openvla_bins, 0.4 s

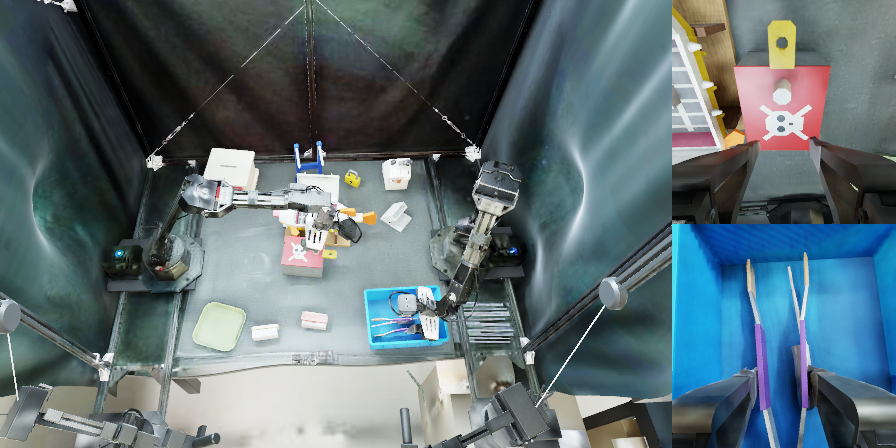R 209 295 1355, -52 47 71, -1 -84 54, 33. L -87 51 1373, -24 50 83, -9 84 -53, 42. Camera 1340, 1 -53 -85

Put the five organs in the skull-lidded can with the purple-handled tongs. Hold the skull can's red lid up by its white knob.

128 128 128 128 128 129 184 128 128 128 128 128 128 177
